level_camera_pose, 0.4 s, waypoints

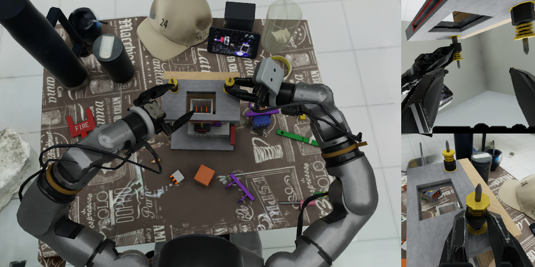R 55 606 276, -87 37 34, 36 0 93, 18. L -52 571 231, 67 42 61, -61 -16 78, 61. Camera 873, -2 96 27, 100 2 0
R514651319413537534536500593018 L487643308567542561439484578061

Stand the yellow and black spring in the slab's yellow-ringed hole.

R514655319414538533536500593000 L487643308567541561439484578061
